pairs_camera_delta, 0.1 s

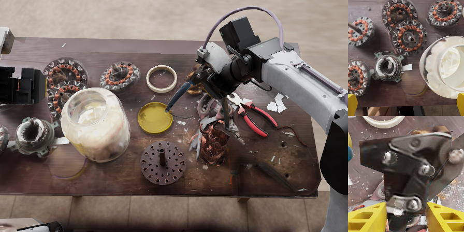R 114 -88 828, -30 13 95, 67 -68 30, 35. L -315 -56 589, 0 -1 100, 100 3 0, 94. Camera 808, -1 -46 -89

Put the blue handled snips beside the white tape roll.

R: position x=-30 y=-12 z=+21 rotation rx=-0.1 ry=+3.4 rz=+4.4 grip=-35 | L: position x=+0 y=+0 z=+0
